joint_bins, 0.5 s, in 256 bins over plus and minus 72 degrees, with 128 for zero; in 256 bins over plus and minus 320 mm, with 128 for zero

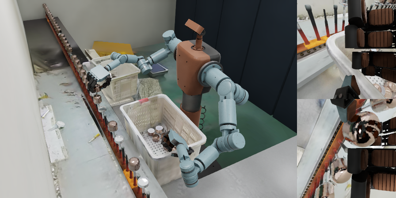R joints 156 -88 57 54 -147 31 -22, 634 -200 384, 5 -22 -97, -100 -8 -3, 42, tips -68 -72 107, -81 -127 117, -58 -138 114, -14 -82 62, 5 -92 53. L joints -125 -40 -75 48 -118 -126 -32, 361 421 285, 60 -4 -80, -3 -100 2, 5, tips -72 83 99, -71 112 107, -37 87 74, -12 82 61, 8 91 53. Camera 784 1241 1264, -28 -78 -56, -94 34 0

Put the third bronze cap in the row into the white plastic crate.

129 124 130 173 107 166 149 0 128 128 128 128 128 128 128 128 128 128 128 128 128 128 128 128 128 128 128 128 128 128 0 128 128 128 128 128 128 128 128 128 128 128 128 128 128 128
